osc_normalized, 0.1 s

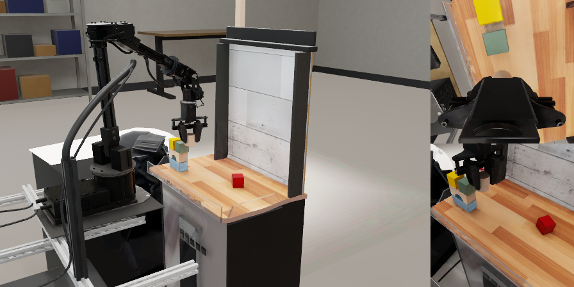R 245 64 113, -2 -1 -100, 97 -22 -1, 28. Camera -335 -896 445, 54 79 -30, 82 -57 0

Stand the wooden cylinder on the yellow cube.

[0.004, 0.070, 0.029, -0.001, -0.003, 0.038, 1.00]
